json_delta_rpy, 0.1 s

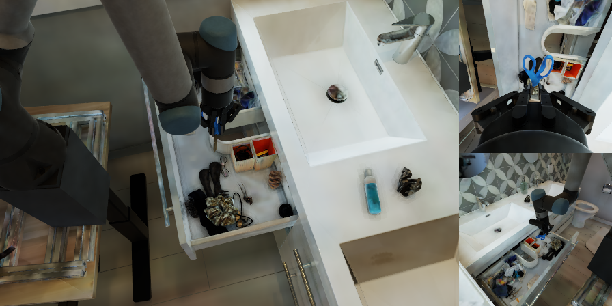R 384 135 9, -7 -21 -98, 96 26 -12, 15. Camera 392 -331 787, 3 45 -89, 100 -6 0

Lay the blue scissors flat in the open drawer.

{"arm": {"position": {"x": -16.6, "y": 10.0, "z": -17.7}, "rotation": {"roll": -2.5, "pitch": -0.9, "yaw": -6.6}, "grip": 0.04}}
